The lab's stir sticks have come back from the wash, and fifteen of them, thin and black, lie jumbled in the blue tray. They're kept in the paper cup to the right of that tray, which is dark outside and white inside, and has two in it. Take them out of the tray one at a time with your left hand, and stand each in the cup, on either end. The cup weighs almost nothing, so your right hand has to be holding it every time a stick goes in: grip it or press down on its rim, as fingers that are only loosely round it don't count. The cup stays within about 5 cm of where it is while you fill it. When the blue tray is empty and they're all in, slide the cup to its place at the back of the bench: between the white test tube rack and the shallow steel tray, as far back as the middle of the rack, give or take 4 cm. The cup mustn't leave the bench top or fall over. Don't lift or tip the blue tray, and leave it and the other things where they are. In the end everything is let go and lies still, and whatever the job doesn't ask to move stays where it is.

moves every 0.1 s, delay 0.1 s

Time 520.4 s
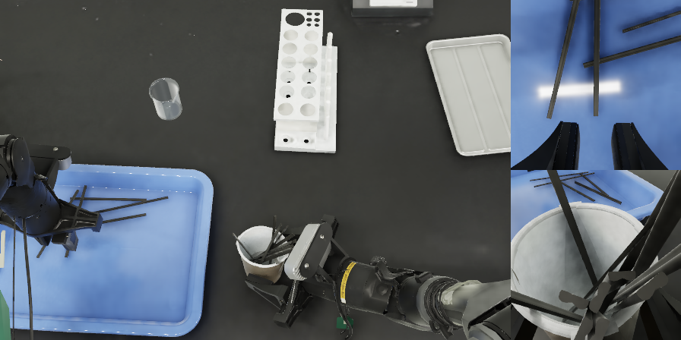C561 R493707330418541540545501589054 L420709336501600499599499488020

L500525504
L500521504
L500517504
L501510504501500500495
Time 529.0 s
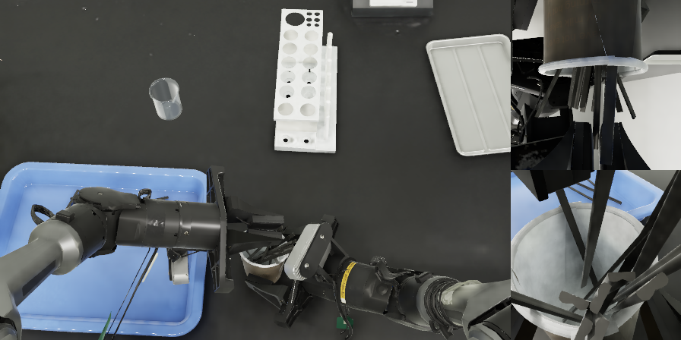C561 R493707330418541540545501589054 L499684331591540510490497599003

L503493497496501493500
L503493497496501493500
L504493497496501493500
L504493497496501492500
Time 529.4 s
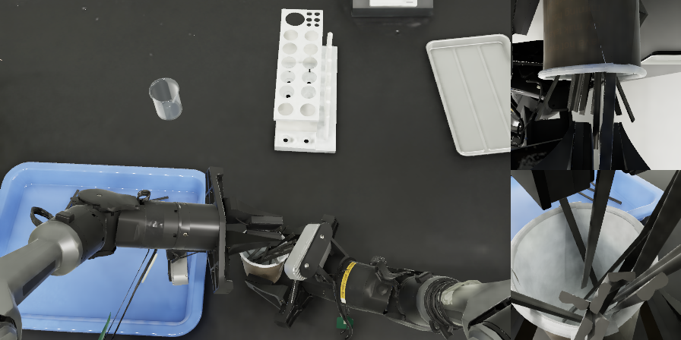C561 R493707330418541540545501589054 L499685331591540510490497599003

L504493497497501493500
L502494498498500495500
L501497499
hold
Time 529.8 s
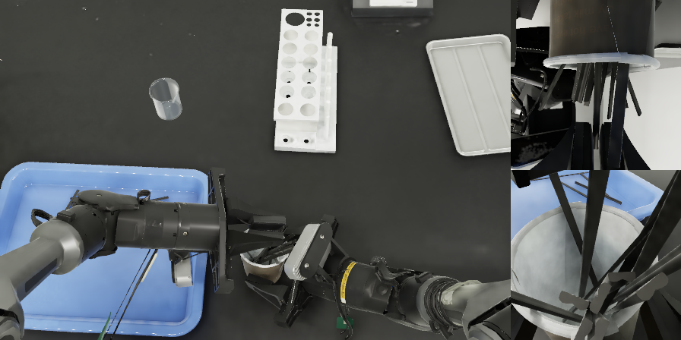C561 R493707330418541540545501589054 L500683330593535509490501599003

hold
hold
hold
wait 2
L500500500500500501514
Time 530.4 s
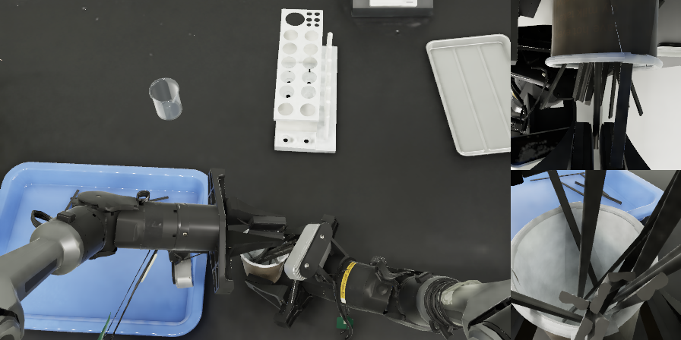C561 R493707330418541540545501589054 L500683330594534509490502599003

L500500500500500500509
hold
hold
hold
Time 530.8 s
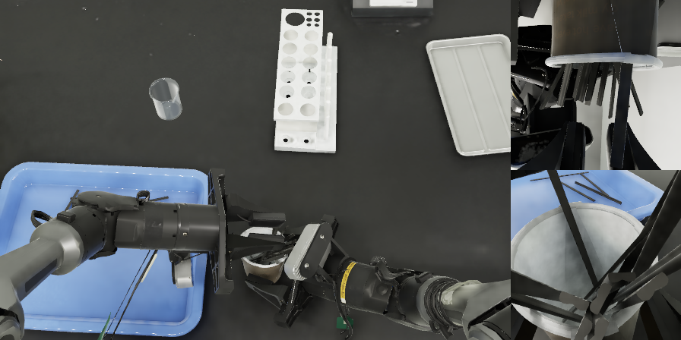C561 R493707330418541540545501589054 L500683330594534509490502599013

hold
hold
L495497500505501502500
L490493500510503504500
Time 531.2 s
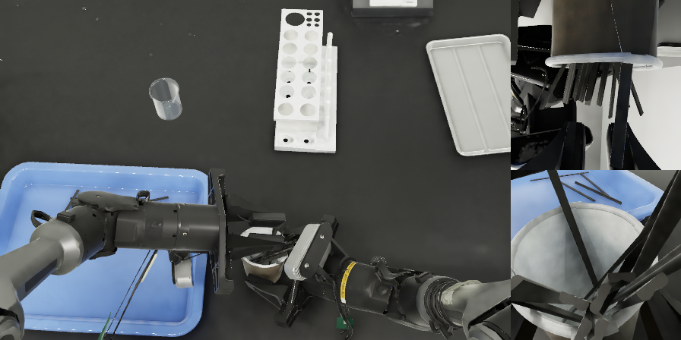C561 R493707330418541540545501589054 L500683330594534509490501599013

L482491501516505507500
L477489501520506509500
L473490504523507511500
L471491506524508512500
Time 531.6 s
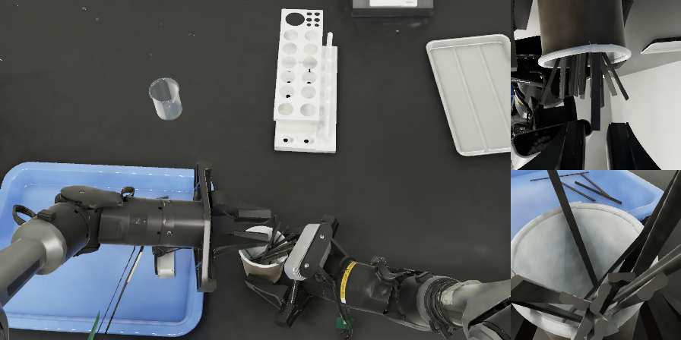C561 R493707330418541540545501589054 L493681331591539510496484599013

L470493508524508513508
L469494509524508513508
L469496510523509514500
L469497511523509515500
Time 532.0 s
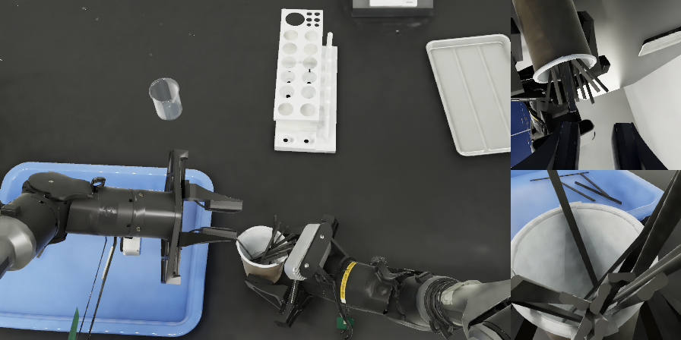C561 R493707330418541540545501589054 L483680333587547512508461592020

L468498512523509516500
L468499513522509517500
L468500514522509517500
L467501515521510518500
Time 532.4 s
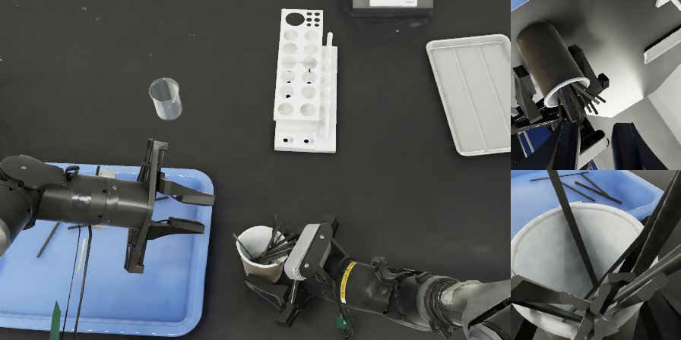C561 R493707330418541540545501589054 L475680335582556513523447581020

L467502515520510518500
L466503516520510519500
L465504516519511519500
L465504517519511520500
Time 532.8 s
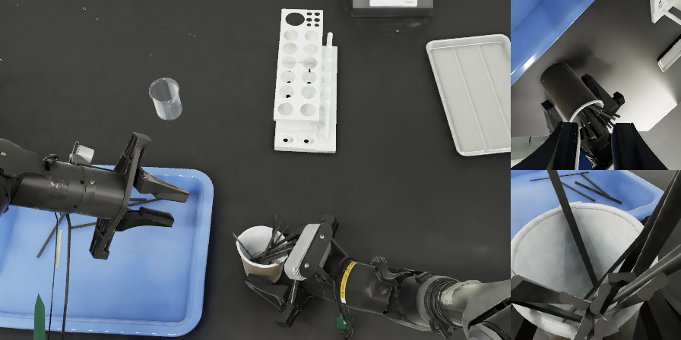C561 R493707330418541540545501589054 L465681338574566514543438566020

L465506518518512520500
L464508519517512521500
L463509520516513521500
L463511520516513521500
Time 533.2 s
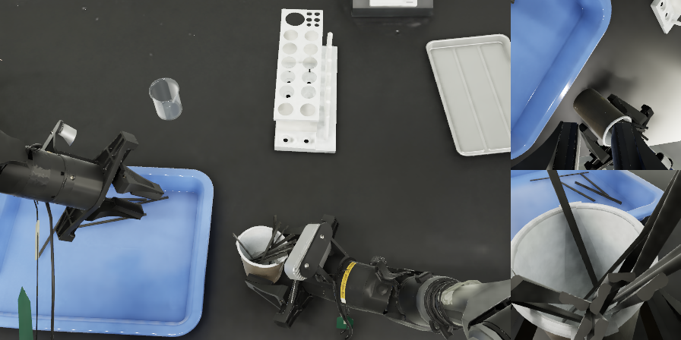C561 R493707330418541540545501589054 L454683341562577514565439545020

L463511520515514521500
L462512521514514522500
L462512522513515522500
L461512522513515522500
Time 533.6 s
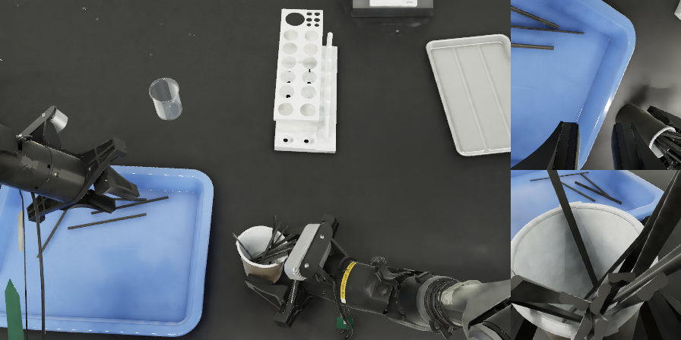C561 R493707330418541540545501589054 L445686344549586512582449526020

L461512522512516522500
L461512522512517523500
L461512522510517523500
L460512523510518523500
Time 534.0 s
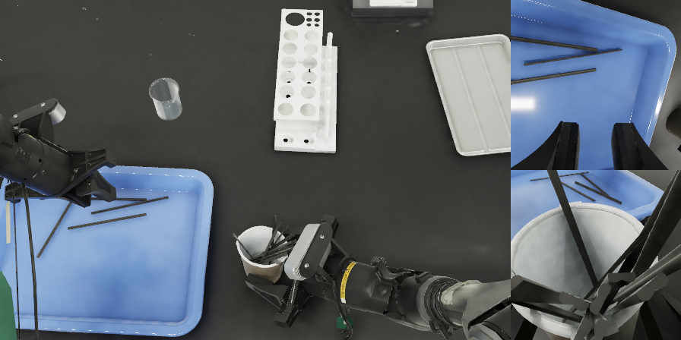C561 R493707330418541540545501589054 L435691347535593509593464506020

L461512523509519522500
L462512523508519521500
L471508520508514517500
L473507519507513516500
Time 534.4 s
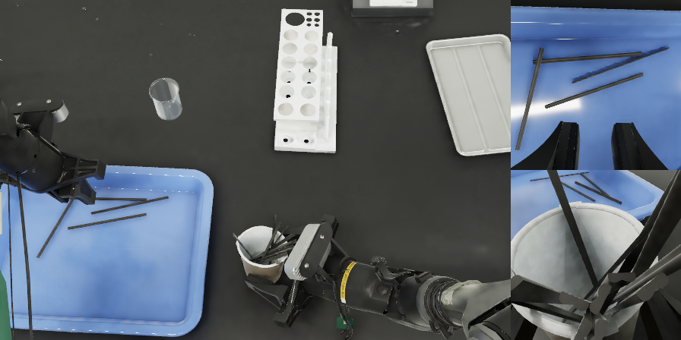C561 R493707330418541540545501589054 L427696349523597505597478489020

L475506519507512515500
L475506520507513515500
L479503519507510513500
L483502519507510512500
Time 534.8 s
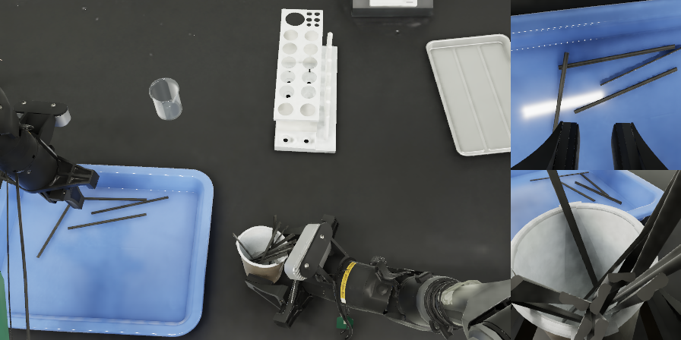C561 R493707330418541540545501589054 L421700350514599501596487477020

L485502518507510511500
L486502517506510511500
L487502517506510511500
L487502517506510511500
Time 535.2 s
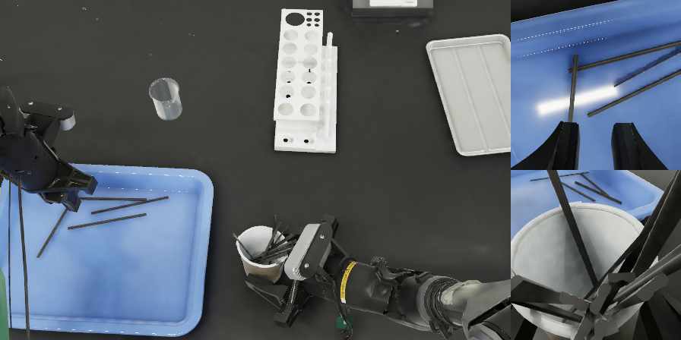C561 R493707330418541540545501589054 L420702351510600499595491471020

L487502516506510510500
L488499516507508509500
L489496516508506508500
L490494517508505507500
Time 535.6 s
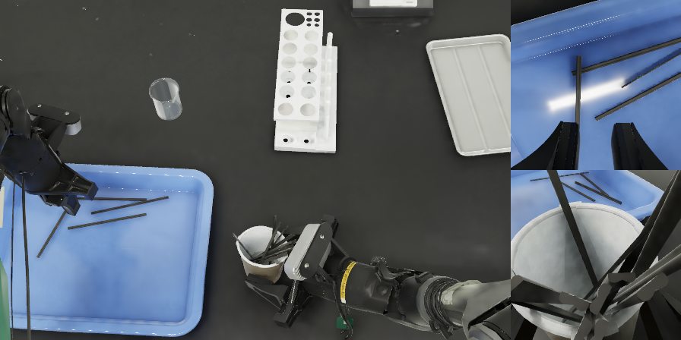C561 R493707330418541540545501589054 L419705351506600497593493465020

L490493517508504507500
L490494517508504507500
L491493516508504507500
L492494514508503505500
